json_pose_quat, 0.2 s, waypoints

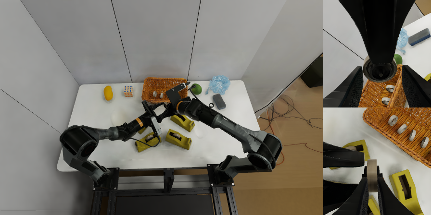R 281 -41 265, 54 38 -75, 57 -82 0, 10. L 282 -13 245, 58 -81 -4, -61 -41 -68, 45. Camera -154 -1 974, 52 0 -86, -4 -100 -2
{"right": {"position": [0.281, -0.041, 0.265], "rotation": [0.106, -0.894, -0.280, -0.334], "gripper": 0.010}, "left": {"position": [0.282, -0.013, 0.245], "rotation": [0.071, 0.478, -0.539, 0.689], "gripper": 0.045}}

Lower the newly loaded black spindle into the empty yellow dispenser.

{"right": {"position": [0.309, -0.092, 0.235], "rotation": [0.109, -0.892, -0.329, -0.292], "gripper": 0.000}, "left": {"position": [0.255, 0.068, 0.255], "rotation": [0.016, 0.532, -0.506, 0.678], "gripper": 0.046}}
